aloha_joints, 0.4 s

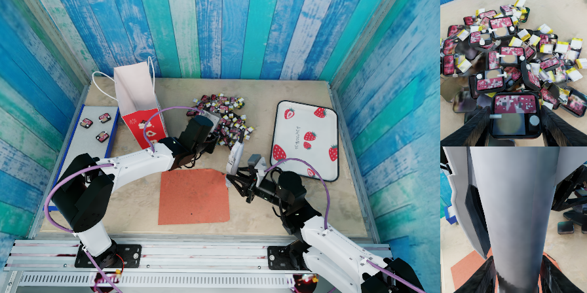R joints 28 55 11 33 -31 11, 225 -85 162, 49 85 -18, 80 -52 -29, 32. L joints -43 107 70 -4 -15 -8, 404 -10 112, 71 -32 -63, -44 -89 -5, 41. Camera -45 -38 839, 47 -1 -88, 1 -100 2
[-0.752, 1.867, 1.228, -0.064, -0.259, -0.137, 0.45, 0.497, 0.968, 0.199, 0.567, -0.540, 0.190, 0.35]

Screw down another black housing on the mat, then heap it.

[-0.709, 2.096, 1.612, -0.126, -0.330, -0.193, 0.42, 0.469, 0.864, 0.211, 0.535, -0.602, 0.164, 0.00]
